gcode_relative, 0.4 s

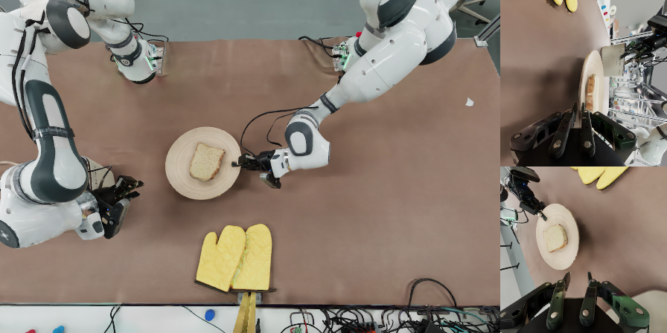R 632 -366 165, -48 29 -83, 70 -45 -56, 38. L 510 -44 71, -6 -90 -44, -4 -44 90, 9. Camera 827 29 938, -33 -2 -94, 0 100 -2

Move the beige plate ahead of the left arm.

T1 G91 G1 X0.0 Y0.0 Z0.0 A0.0 B0.0 C0.0 S38.3
T2 G91 G1 X5.5 Y46.6 Z0.5 A0.1 B-0.1 C1.8 S0.4
